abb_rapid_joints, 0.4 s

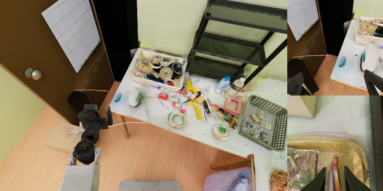R joints 8 -22 -75 71 39 -28 70, 170 -868 98, 50 -18 -85, -33 -94 0, 26. L joints -30 4 4 -127 3 26 0, 455 258 248, 94 2 -33, 1 -100 -3, 89. Torso joints -170. Base. Camera 162 60 835, 53 -1 -85, 0 -100 1
T_ROB_R: MoveAbsJ [8.1,-21.6,-74.6,70.5,39.4,-27.6,69.7], vmax, fine, tool0;
T_ROB_R: g_MoveTo 25.5;
T_ROB_L: MoveAbsJ [-29.9,4.0,3.6,-126.5,3.2,26.1,0.1], vmax, fine, tool0;
T_ROB_L: g_MoveTo 89.3;
Set_torso [-170.0];
Set_base [0.0,0.0,0.0];

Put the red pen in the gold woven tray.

T_ROB_R: MoveAbsJ [11.5,-21.5,-75.2,75.6,37.8,-30.8,72.0], vmax, fine, tool0;
T_ROB_R: g_MoveTo 26.5;
